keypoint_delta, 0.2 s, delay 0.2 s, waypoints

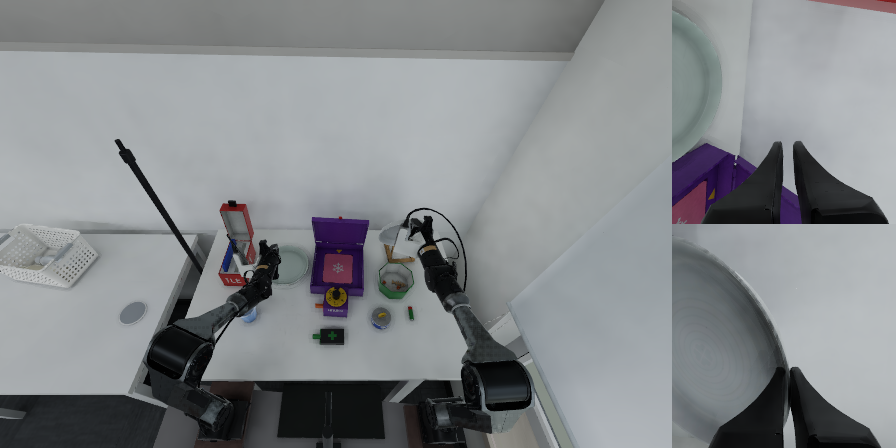R 259 621 560, -5 16 99, 7 -98 17, 2. L -198 751 552, 4 36 93, -22 -91 36, 7. Camera 934, 1 75 66, 100 -2 0

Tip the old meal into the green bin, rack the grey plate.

R505464592515546483505558489 L500501500500503498499495501
